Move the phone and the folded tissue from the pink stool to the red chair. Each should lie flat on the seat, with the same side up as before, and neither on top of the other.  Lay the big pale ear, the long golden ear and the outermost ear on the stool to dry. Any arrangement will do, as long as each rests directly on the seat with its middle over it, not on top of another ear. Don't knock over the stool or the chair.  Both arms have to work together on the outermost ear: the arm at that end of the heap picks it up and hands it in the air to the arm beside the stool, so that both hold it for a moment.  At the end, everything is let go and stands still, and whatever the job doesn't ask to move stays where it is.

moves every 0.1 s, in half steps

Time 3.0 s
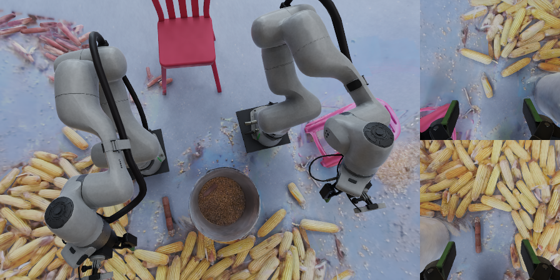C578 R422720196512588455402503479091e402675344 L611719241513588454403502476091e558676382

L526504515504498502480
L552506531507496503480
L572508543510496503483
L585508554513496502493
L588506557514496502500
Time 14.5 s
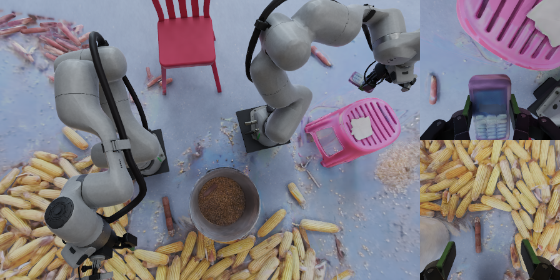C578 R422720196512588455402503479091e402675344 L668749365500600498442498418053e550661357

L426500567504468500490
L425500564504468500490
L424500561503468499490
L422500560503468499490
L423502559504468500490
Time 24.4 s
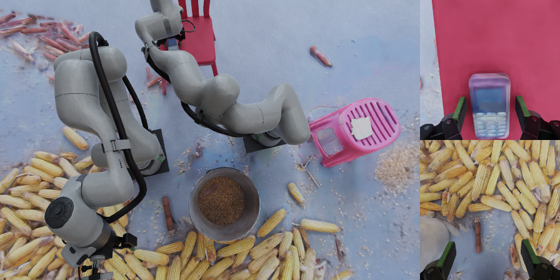C578 R422720196512588455402503479091e402675344 L449776430500600501598500519073e502696322

L500500496
L500500496
hold
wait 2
L503472499
L504442500
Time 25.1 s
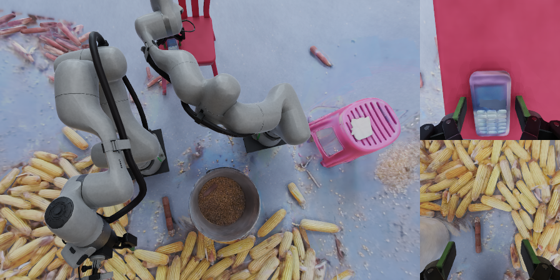C578 R422720196512588455402503479091e402675344 L449776429500600500598500519073e502696322

L509414500
L511422501
L533428496
L554436493503502495500
L571438492503502495500
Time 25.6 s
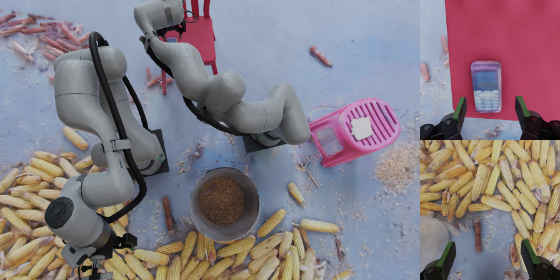C578 R422720196512588455402503479091e402675344 L452761430498600499598502518073e505690322

L588454487
L600470481
L605484479
L611492477502498496500
L613494481
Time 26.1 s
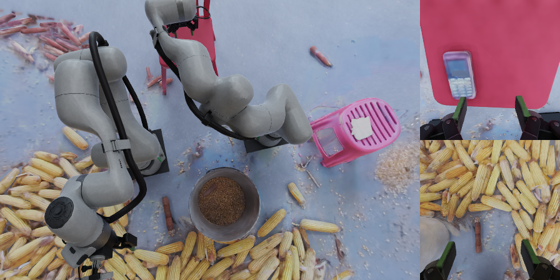C578 R422720196512588455402503479091e402675344 L468755429499600499599501516073e509684317

L611496482
L610496484
L611496486504498497500
L608496487
L610496488505496498500
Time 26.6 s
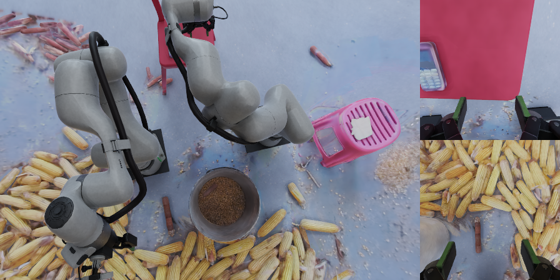C578 R422720196512588455402503479091e402675344 L486753427499600498599501515073e512681312

L610498488505496498500
L608498487505496498500
R471506501501508498500 L608498487505496498500
R441510503504516497500 L608498487506496496500
R416516504504524495500 L606498486506496496500
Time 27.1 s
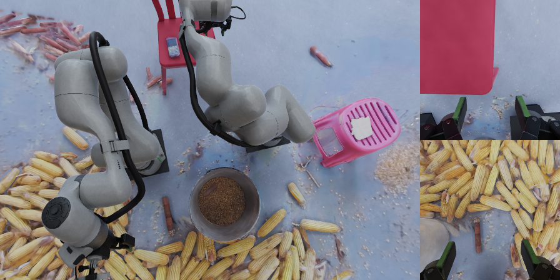C578 R418721196512588455402504482091e403675345 L504751426499600498599502514073e515678308

R399520507504528495500 L608498487506496496500
R396524510506530496500 L609496485504496495500
R400524510506528496500 L608496487504496495500
R399524512507530495500 L609498485504496497500
R399524512507530495500 L607498485504496497500
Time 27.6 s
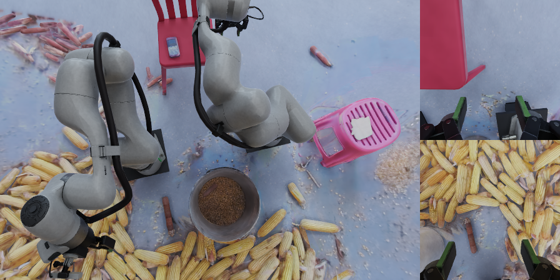C578 R402723197508589455400508497091e409675345 L520749425499600498599502512073e517676306

R402524511507530495500 L605498484504496497500
R401524513507530495500 L606498482504494495500
R399522512506532496500 L607498480504494495500
R400520510506532496500 L604500481504494495500
R399520512506532496500 L605500479504496495500
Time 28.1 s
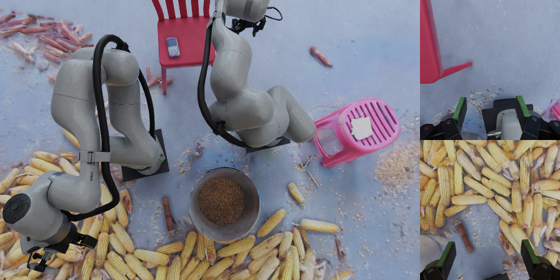C578 R385728200504590458402512515091e414673344 L538748423498600498599502512073e519675306

R398520514504532495500 L605500479504496495500
R398522514504532495500 L605500479504496495500
R398524518504532495500 L607500480504494495464
R398526522506534496500 L610502479504494495464
R402524524506532496500 L608502478504496495467
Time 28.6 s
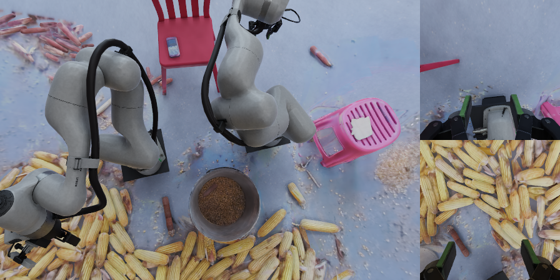C578 R368733205500592460407515533091e418669339 L555746420498600499599502511060e520673306

R402526529506534496500 L608502478502496496477
R403528531506534496500 L609502477502496496487
R405528532506532496500 L608502478502496496500
R408530536506532496500 L607502476502496496500
R408532540506534496500 L608504474502494496500
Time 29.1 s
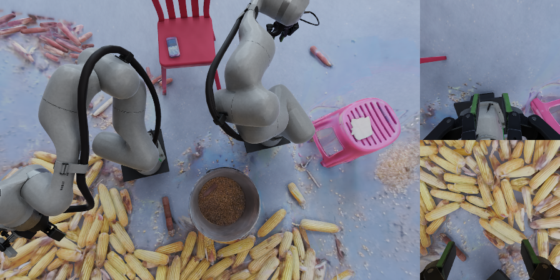C578 R353738211497593463415517550091e421665334 L573745417498600499600502509036e521671309

R411532542506532496500 L603504474503494495500
R411534546506532496500 L604504472503494495500
R414536550506532496500 L605504470502496496500
R416536551506532496500 L601506469502496496500
R419536554506532496500 L602506467502496496500
